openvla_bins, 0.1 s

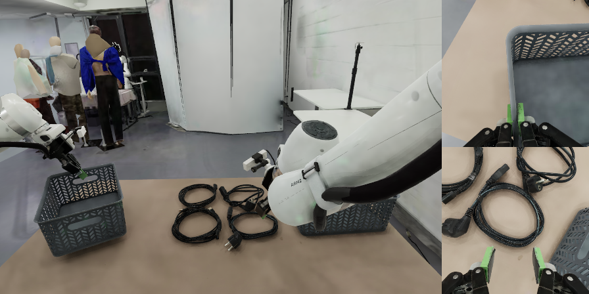R 145 187 736, -14 65 75, 79 -38 48, 49. L -521 107 930, 48 75 45, 45 23 -86, 5. Camera 554, -3 -93 -36

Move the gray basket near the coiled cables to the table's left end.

117 124 128 128 126 129 27 137 129 126 128 141 133 1
